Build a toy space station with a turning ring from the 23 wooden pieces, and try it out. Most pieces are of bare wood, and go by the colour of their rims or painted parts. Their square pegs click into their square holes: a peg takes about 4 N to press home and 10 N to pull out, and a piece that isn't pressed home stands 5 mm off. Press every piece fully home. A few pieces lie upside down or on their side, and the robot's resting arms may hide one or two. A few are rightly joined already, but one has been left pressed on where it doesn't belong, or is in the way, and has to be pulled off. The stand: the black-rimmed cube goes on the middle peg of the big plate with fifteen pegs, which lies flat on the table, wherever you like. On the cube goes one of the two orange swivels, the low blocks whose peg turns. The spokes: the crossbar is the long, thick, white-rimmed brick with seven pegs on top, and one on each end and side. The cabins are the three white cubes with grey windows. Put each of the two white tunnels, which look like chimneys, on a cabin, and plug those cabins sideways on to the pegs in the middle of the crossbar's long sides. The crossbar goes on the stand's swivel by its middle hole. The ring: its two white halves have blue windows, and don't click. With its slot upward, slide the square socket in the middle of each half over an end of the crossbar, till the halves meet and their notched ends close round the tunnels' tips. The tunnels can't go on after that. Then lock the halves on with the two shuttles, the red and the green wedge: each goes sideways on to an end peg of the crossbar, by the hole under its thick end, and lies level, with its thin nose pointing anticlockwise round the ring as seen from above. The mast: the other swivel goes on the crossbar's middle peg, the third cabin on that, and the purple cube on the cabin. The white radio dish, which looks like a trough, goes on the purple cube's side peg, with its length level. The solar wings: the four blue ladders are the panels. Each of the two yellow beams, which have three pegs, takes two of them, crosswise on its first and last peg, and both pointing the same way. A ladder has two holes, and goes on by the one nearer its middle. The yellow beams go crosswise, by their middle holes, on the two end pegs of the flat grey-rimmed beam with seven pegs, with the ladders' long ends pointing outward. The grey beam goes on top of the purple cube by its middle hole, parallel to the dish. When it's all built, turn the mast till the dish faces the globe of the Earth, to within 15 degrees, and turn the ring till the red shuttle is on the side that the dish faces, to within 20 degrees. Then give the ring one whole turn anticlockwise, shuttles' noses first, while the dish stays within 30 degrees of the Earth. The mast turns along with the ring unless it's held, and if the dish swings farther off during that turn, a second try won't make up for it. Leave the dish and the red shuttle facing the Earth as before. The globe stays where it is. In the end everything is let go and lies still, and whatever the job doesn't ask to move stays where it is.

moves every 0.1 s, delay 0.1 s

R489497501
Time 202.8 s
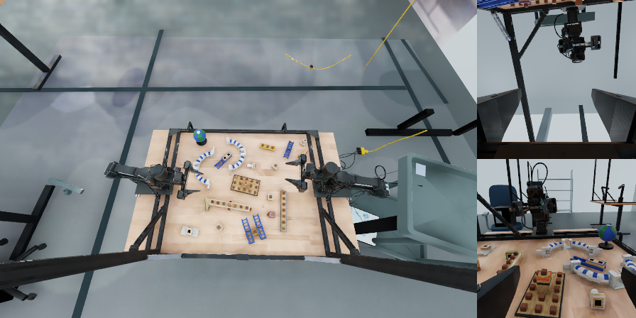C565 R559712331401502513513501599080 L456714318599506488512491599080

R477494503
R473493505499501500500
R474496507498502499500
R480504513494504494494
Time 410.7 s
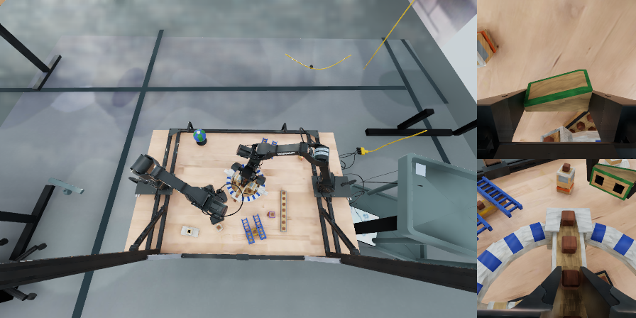C565 R506734317462565434414501551013 L474743294519598510461499592063

L525496497500481500490
L525497497500481499490
L524498498501482499490
L523498498501482498490
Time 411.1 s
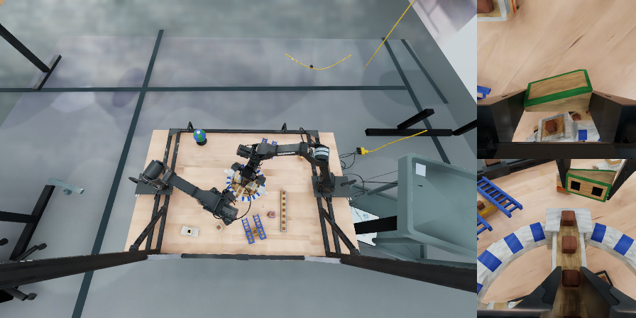C565 R506734317462565434414501551013 L484742293516597515439498579063

L513500499500489499490
L512500499500490499490
L513500500500489499490
L514500499500489499490
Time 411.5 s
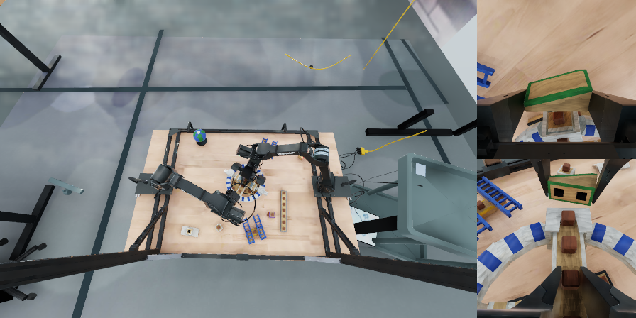C565 R506734317462565434414501551013 L490742292515597519426498567063

L509500500501493499490
L507500500501495499490
L507501500500494499490
L507500500500494499490
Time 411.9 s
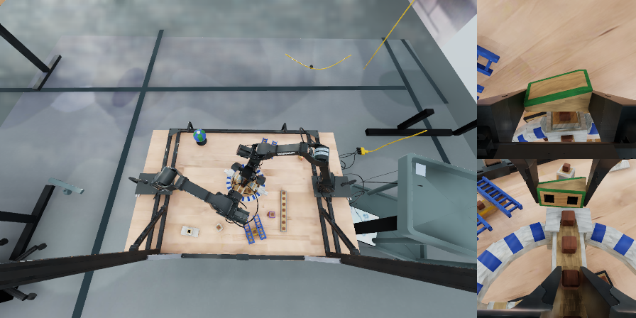C565 R506734317462565434414501551013 L494743292513597522419498559063

L506500501500495499490
L505500500500496499490
L505500500500495499490
L506500500500495499490
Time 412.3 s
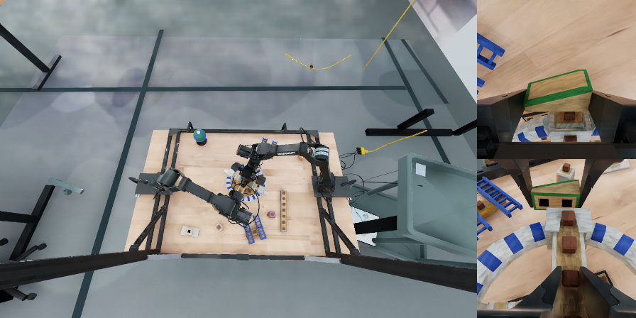C565 R506734317462565434414501551013 L496743292513597523415499553063

L504501500500497500490
hold
hold
hold
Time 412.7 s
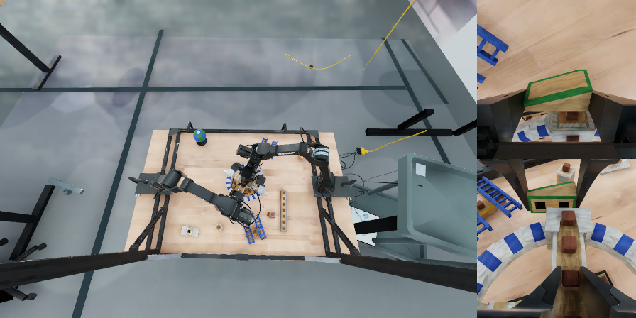C565 R506734317462565434414501551013 L497744292512596524413498550063

hold
L501499502
L501499504
L501499505
L500500504
L501500503
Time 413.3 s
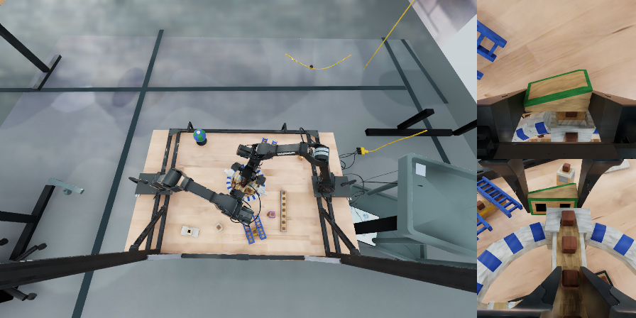C565 R506734317462565434414501551013 L497743294512596524413499549063

L502500504
L502499503
L502499503
L502500504
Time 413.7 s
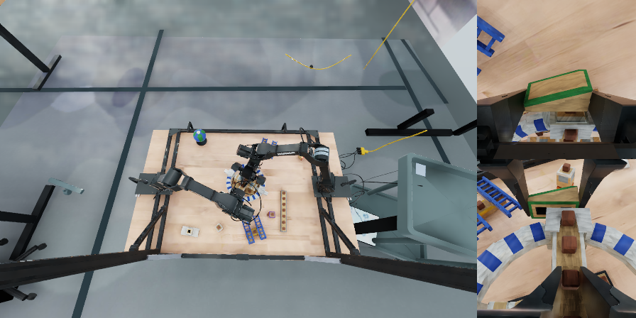C565 R506734317462565434414501551013 L498743295512596524413499549063

L501500503
L500499502
L501498501
L500499501
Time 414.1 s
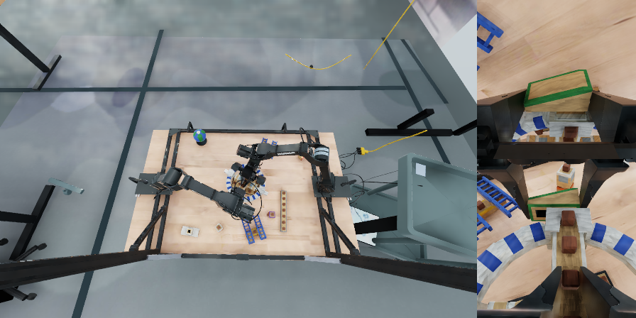C565 R506734317462565434414501551013 L498743296512596524413499549063

L500500501501501500490
L500501502
L500501502
L500502502
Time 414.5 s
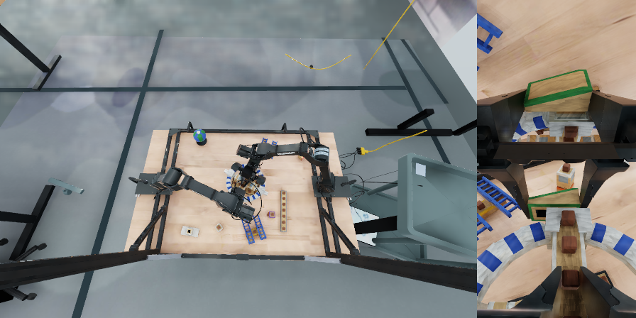C565 R506734317462565434414501551013 L498743296512596524414498550063

L502501501
L502500501500499500490
L502499500
L502499501
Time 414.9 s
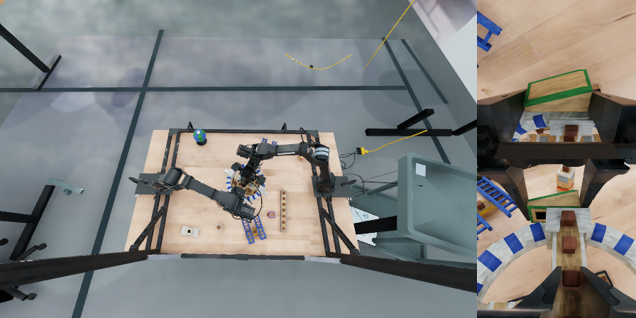C565 R506734317462565434414500551013 L499743297512596524413498550063

L501498501501500499490
L502498503
L502498504
L502499503
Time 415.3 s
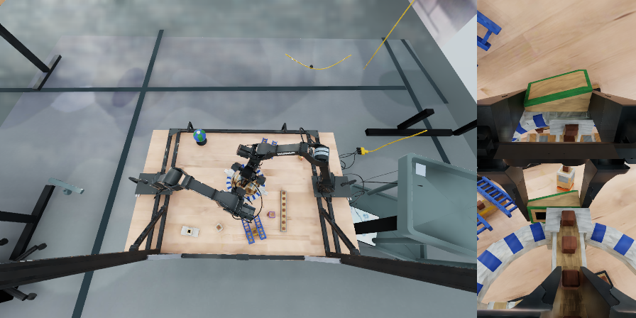C565 R506734317462565434414500550013 L499743297512596525413498550063

L503499504
L503499505
L503499505
L502499505
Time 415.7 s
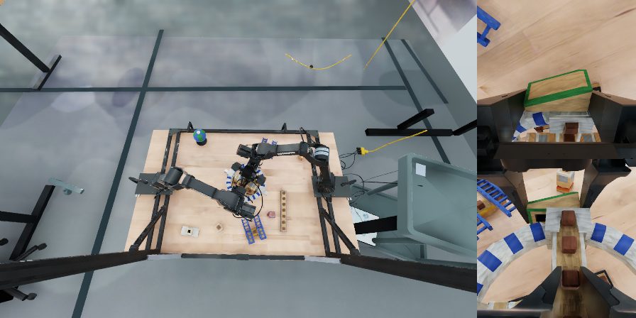C565 R506734317462565434414501551013 L499743298512596524413498550063

L502499505
L503499505
L503499505
L503499507502499499490
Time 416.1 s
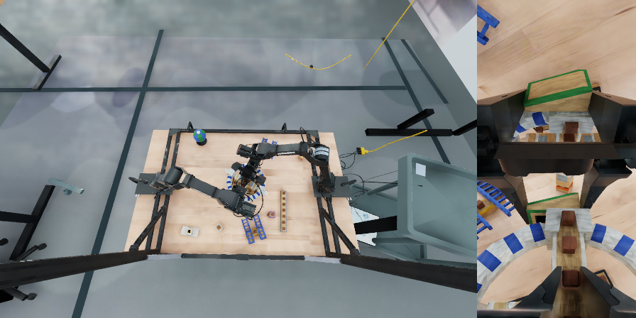C565 R506734317462565434414501551013 L500743299512597524413498550063

L503499506
L504498507
L505498508
L500500500500500500490
R499499498 L500500500
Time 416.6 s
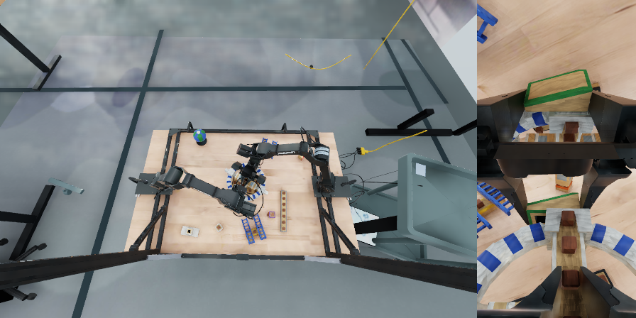C565 R506734318461565435414501551013 L500743299511597524413498550063

R499499498 L501500503
L501499502
R500500497 L502499502
R499499498 L500500501
L499500500
R498499500500500501507
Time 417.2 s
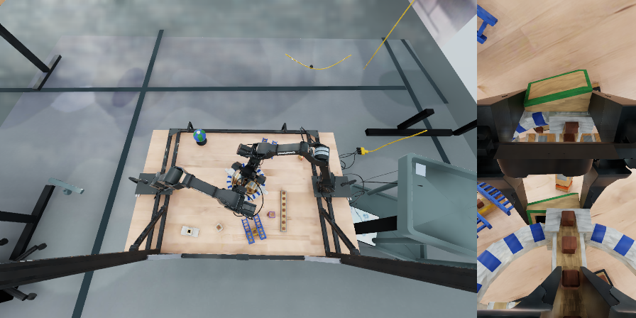C565 R506734318462565435414501551013 L500744299512596524414498550063

R499500503
R499500502500500500525
R499500502500500500524
R499499500500500500516
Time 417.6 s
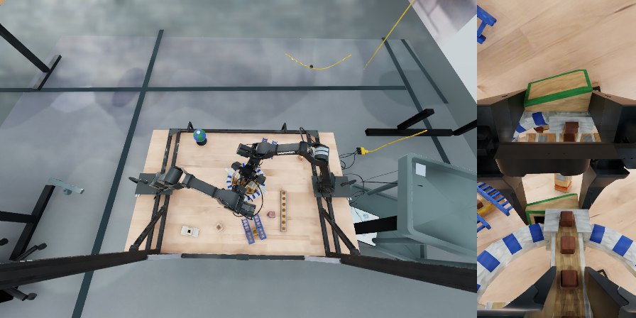C565 R506734318461565434414501551028 L500744299512596525414498550063

hold
hold
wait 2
R503490504
R505481507
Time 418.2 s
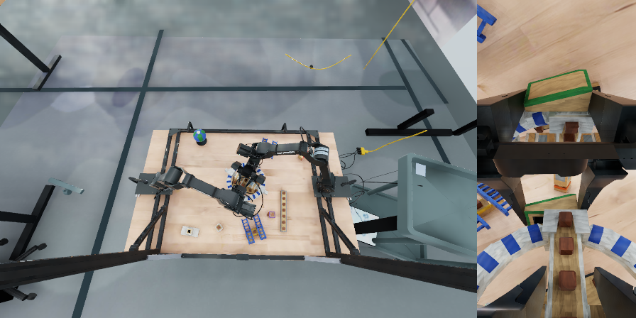C565 R506734318461565435414501551037 L500743299512596525414498550063

R506476510
R507476509
R510483519501506497500
R514490529502512493500
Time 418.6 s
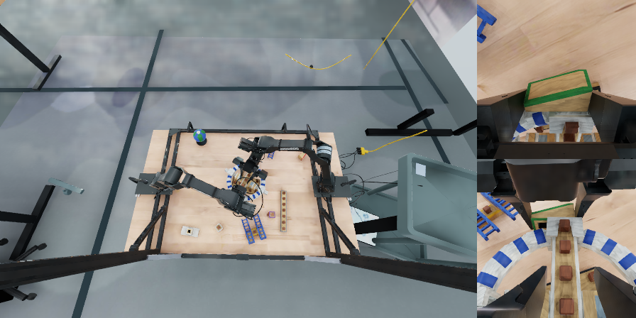C565 R508725322461565435415501552037 L500743299512596525414498550063

R512496524502511494500
R514498524502512494507
R517499527502514493507
R513499524501512494505
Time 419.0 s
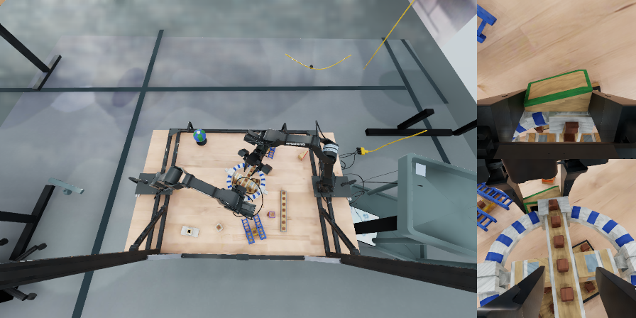C565 R514723333457571444425506566041 L500743299512596525414498550063

R515501521501511494505
R519502524501513493500
R516502521501511495500
R517502520501512495500
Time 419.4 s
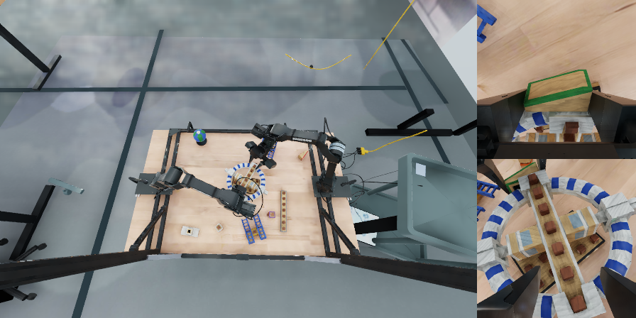C565 R520724343454575453438512578047 L500743299512596525414498550063

R521503523501514493500
R517503519500512494500
R517503518500512495507
R523504521500514494507
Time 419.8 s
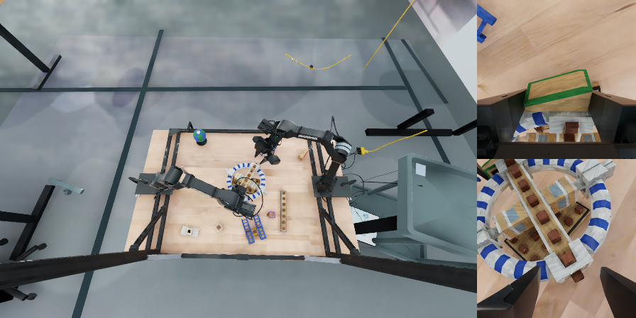C565 R527724350453579461453515587048 L500743299512596525414498550063

R518503517501511495500
R519504516501511495500
R524505518500514493500
R519504516500512495500
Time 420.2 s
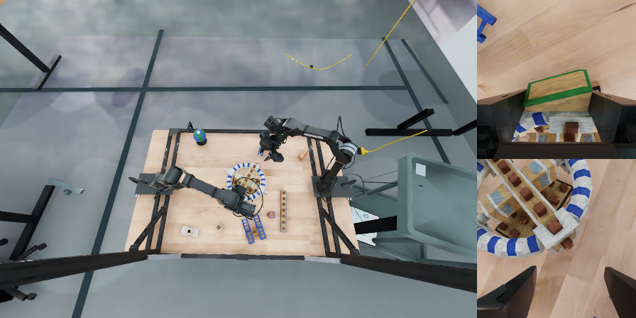C565 R536726358453583470469517594053 L500743299512596525414498550063

R520504514500512495507
R526505516501515494507
R521505513500512495505
R520505512500512496500
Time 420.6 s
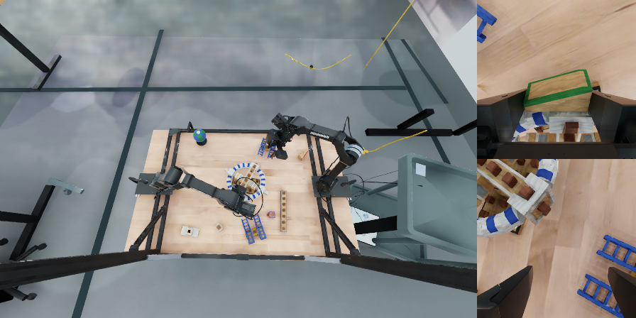C565 R545728364456587479489518598059 L500743299512596525414498550063

R526507514500514495500
R521506511500511495500
R521505510501512495507
R528507512501515495507
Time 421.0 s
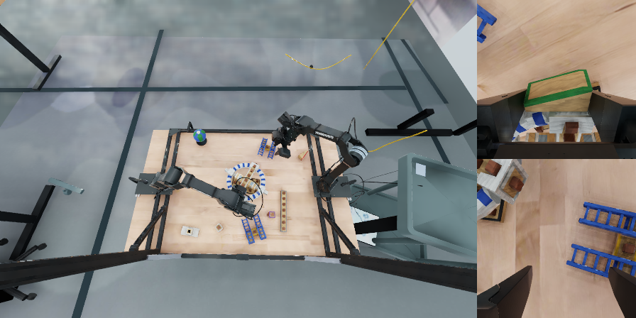C565 R553730369458590486506518598061 L500743299512596525414498550063

R522506510500512496500
R522506508500512496500
R527507508500515495500
R522507507500512496500
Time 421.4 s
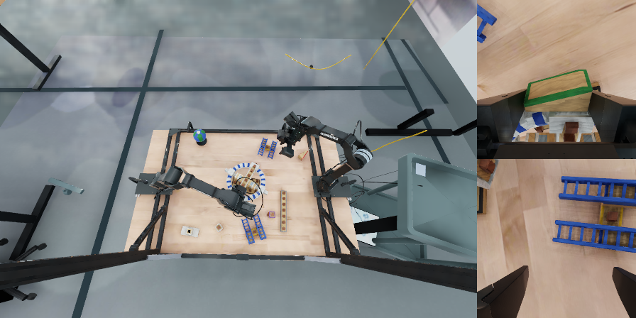C565 R563732372462592494525516596066 L500743299512596525414498550063

R522507506500512496505
R528509506500515495505
R522508505500512496500
R522508503500512496500
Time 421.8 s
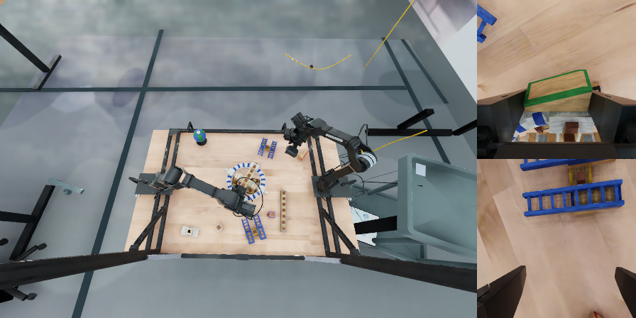C565 R574735375468595501544514589070 L500743299512596525414498550063

R528510503500515495500
R521508502500511496500
R521508501501512496500
R528510501501515496500
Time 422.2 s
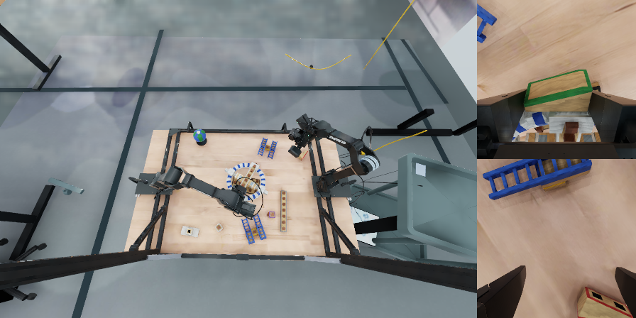C565 R582738376474596506558511581070 L500743299512596525414498550063

R522509501500512497500
R520508500500510497500
R520509498500511497500
R522510498500512496500
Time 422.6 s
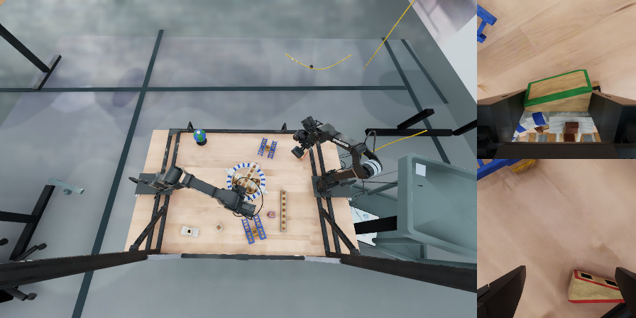C565 R591742376480597510571507570070 L500743299512596525414498550063

R511505499500507498500
R509504498500505498500
R510506498500506498500
R511507498500506498500
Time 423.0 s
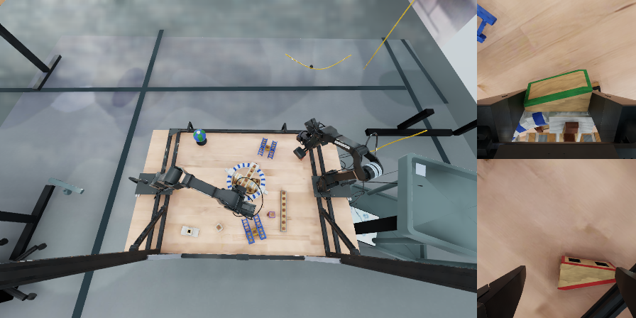C565 R597744375485598512578504562070 L500743299512596525414498550063

R509505498500505499500
R506504498500504499500
R505503499500503499500
R504502499500503500500
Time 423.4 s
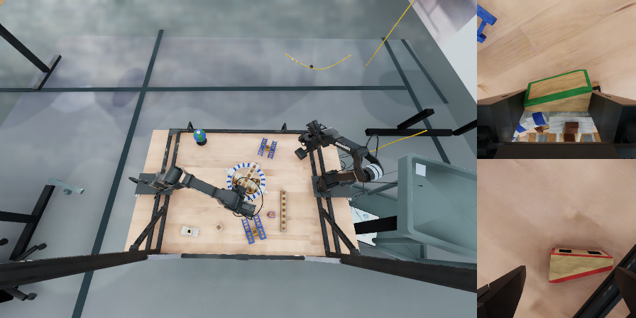C565 R600746374488598513583503556070 L500743299512596525414498550063

R505502499500503500500
R504503498
R504503499500502499500
R502501500
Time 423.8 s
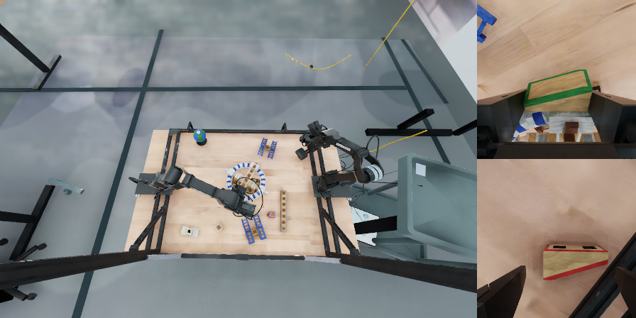C565 R602747374489598513584502554070 L500743299512596525414498550063

R501500500
hold
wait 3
R500508502
R501516504
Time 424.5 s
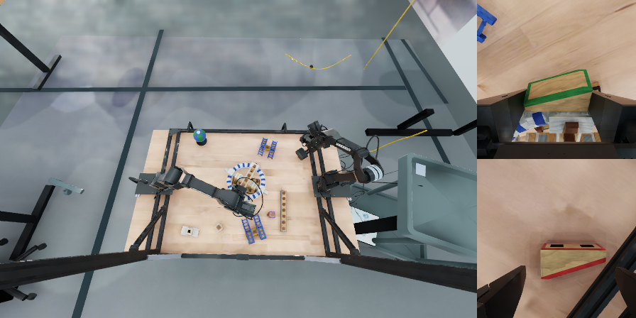C565 R603748374490599514585501553070 L500743299512596525414498550063

R502515504
R501512502
R499510501
R499509500
